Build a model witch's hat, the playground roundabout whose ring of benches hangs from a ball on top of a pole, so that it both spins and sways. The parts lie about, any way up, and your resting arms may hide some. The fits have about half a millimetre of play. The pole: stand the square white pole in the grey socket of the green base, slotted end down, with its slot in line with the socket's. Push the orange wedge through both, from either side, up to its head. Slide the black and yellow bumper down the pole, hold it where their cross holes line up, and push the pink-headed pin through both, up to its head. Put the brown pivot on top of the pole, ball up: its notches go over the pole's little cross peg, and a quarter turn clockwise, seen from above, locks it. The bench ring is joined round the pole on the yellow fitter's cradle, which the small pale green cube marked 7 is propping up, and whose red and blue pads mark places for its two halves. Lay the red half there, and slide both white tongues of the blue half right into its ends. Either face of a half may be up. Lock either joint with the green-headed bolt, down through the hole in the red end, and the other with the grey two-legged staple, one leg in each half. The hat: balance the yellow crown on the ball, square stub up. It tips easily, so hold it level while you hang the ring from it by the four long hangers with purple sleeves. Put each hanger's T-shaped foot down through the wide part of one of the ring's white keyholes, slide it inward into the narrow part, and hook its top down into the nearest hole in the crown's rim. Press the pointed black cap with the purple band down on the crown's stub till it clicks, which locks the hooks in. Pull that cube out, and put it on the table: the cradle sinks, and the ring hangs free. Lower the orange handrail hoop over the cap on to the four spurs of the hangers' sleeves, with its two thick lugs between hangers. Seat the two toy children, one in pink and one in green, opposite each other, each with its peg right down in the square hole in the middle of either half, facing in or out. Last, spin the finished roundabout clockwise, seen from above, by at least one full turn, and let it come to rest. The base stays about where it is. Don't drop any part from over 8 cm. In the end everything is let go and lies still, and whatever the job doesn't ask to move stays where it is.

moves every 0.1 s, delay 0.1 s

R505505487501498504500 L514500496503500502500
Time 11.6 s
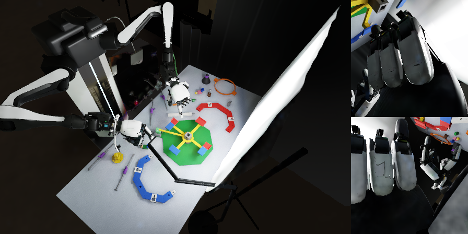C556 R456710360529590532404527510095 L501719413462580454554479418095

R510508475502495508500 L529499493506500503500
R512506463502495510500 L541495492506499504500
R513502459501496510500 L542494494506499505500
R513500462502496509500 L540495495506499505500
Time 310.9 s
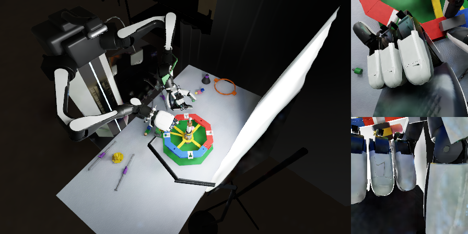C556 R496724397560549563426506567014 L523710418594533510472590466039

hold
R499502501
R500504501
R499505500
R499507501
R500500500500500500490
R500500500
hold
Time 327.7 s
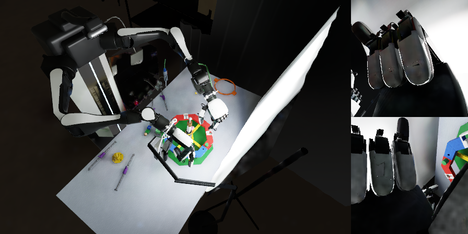C556 R501691325499596474404506527090 L538704379448565445574501432036

L485483534501503495507
L483484532501503495506
L478489530502504495508
L474492528502505494507
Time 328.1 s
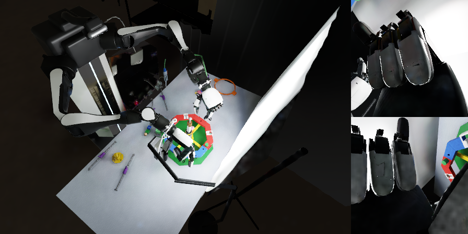C556 R501691325499596474404506527090 L532698391450569448570498429039

L472494526502505494506
L469498523502504496507
L467501521503503497507
L467503520504504497506
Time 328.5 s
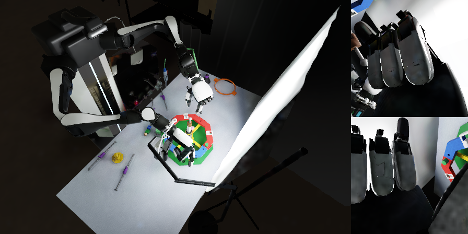C556 R501691325499596474404506527090 L521697400452574454566496425042

L465504517503504497506
L464505514503503498506
L465507513504503498505
L464507510504503499506
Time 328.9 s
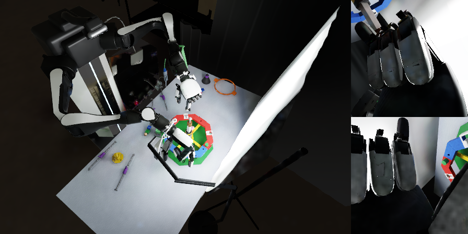C556 R501691325499596474404506527090 L508698406452578459562497422044

L462507508505503499506
L463507506504503499505
L462507500504505498506
L462508497505506498506
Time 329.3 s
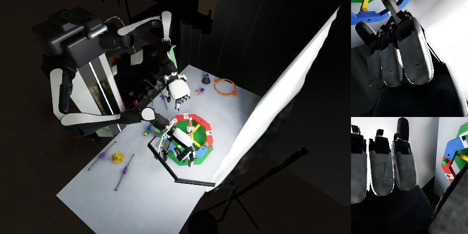C556 R501691325499596474404506527090 L495701409452580465560501420046

L461509495505507498506
L471506494503506499505
L472507491504507498506
L471509487505507497506
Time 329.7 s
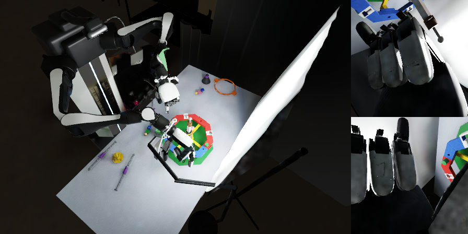C556 R501691325499596474404506527090 L483704408451583473554505416048

L466510485506508497505
L463511479505511497507
L466511474505512496506
L469511473505511497506
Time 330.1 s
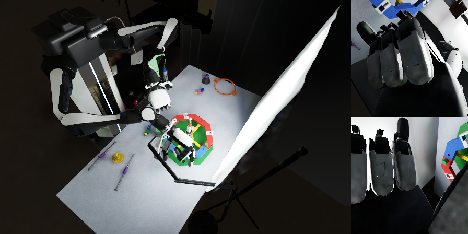C556 R501691325499596474404506527090 L472708403453587485546509412050

L471511472504510497507
L471512471503510498506
L472512470502510499506
L472511470501510500507
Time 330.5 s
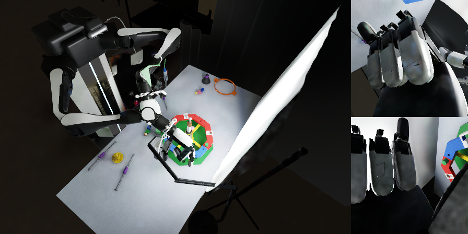C556 R501691325499596474404506527090 L462713394455589496535513407052

L472511469500509501507
L472512470500509501506
L472513470500508502505
L472513470499507503505
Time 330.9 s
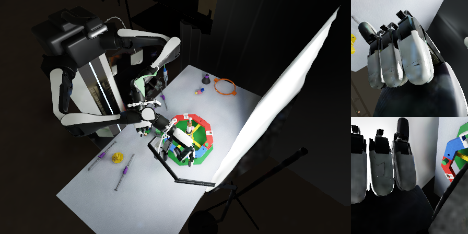C556 R501691325499596474404506527090 L453717384455589502524515404055

L475512473498506503505
L483508482499504502500
L486507486499503502500
L487506486499502502500
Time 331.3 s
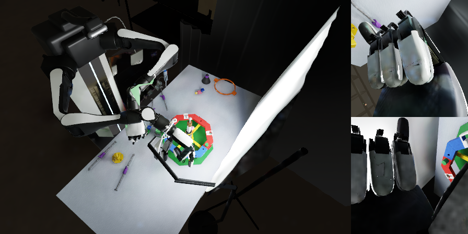C556 R501691325499596474404506527090 L445721376452588505516514402055

L488507487499502502500
L489505488499502502500
L491504490499502502500
L493503492
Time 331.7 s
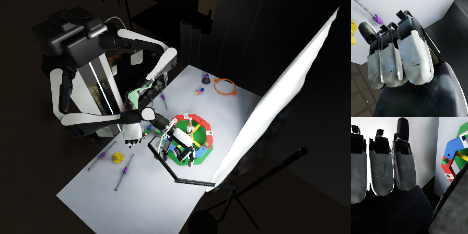C556 R501691325499596474404506527090 L441724372450586506513514402056

L494503493
L494503494499501501500
L494503493
L495503494499501501500
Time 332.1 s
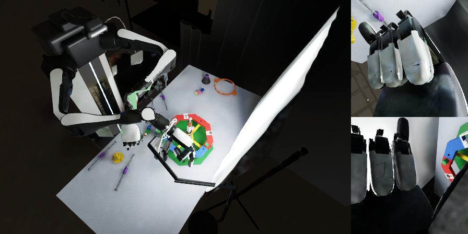C556 R501691325499596474404506527090 L439725370449586506512514402056

L497501496
L499500498
L500499498
hold
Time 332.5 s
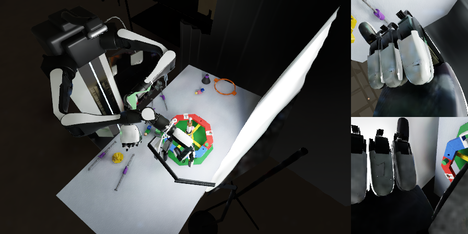C556 R501691325499596474404506527090 L438726369449586506511514402056

hold
hold
hold
hold
L490505493499500499491
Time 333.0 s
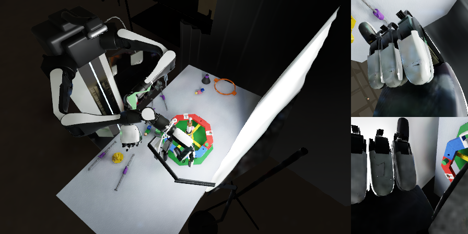C556 R501691325499596474404506527090 L438726369449586506511513402056

L480511487497500498491
L470514483496501498489
L466514481496501499491
L476508488497501500494
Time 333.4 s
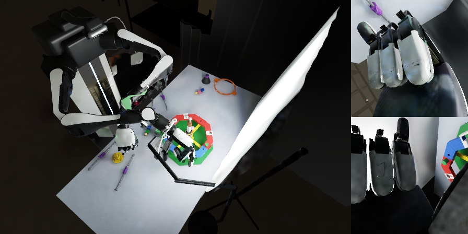C556 R501691325499596474404506527090 L431729363450587501513508401048

L477508487497501499490
L476509485497501499491
L482509488498500499494
L481509491498501500494
